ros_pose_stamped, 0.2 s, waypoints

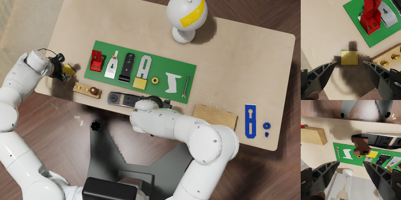R 431 -66 150, 47 -13 -88, -1 99 -15, 71. L 497 407 45, 22 -15 -96, -57 -82 0, 69. Camera 163 -93 1413, 20 5 -98, 20 -98 -1
right_pose: {position: {x: 0.4306, y: -0.0660, z: 0.1495}, orientation: {x: -0.023, y: 0.968, z: -0.071, w: 0.239}}
right_gripper: {position: 0.0710}
left_pose: {position: {x: 0.4968, y: 0.4069, z: 0.0454}, orientation: {x: 0.946, y: -0.295, z: 0.129, w: 0.038}}
left_gripper: {position: 0.0690}

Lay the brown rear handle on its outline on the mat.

right_pose: {position: {x: 0.4203, y: -0.0507, z: 0.1468}, orientation: {x: -0.032, y: 0.966, z: -0.076, w: 0.246}}
right_gripper: {position: 0.0717}
left_pose: {position: {x: 0.4969, y: 0.4067, z: 0.0456}, orientation: {x: 0.946, y: -0.294, z: 0.129, w: 0.038}}
left_gripper: {position: 0.0699}
